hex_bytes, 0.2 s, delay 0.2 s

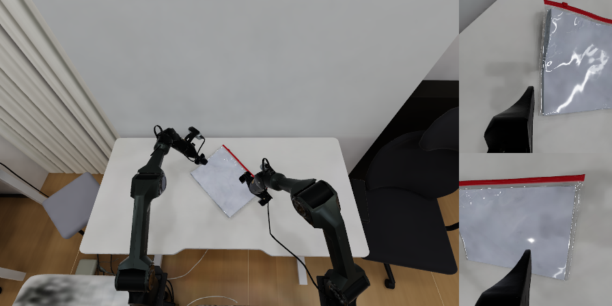R 75 995 462, -15 96 24, 64 28 -71, 100. L -173 992 642, 44 89 12, 66 -23 -72, 100. Camera 1103, -2 83 55, 100 3 0

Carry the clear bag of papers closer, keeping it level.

7FF80380E8008008000007FA801812800800800000
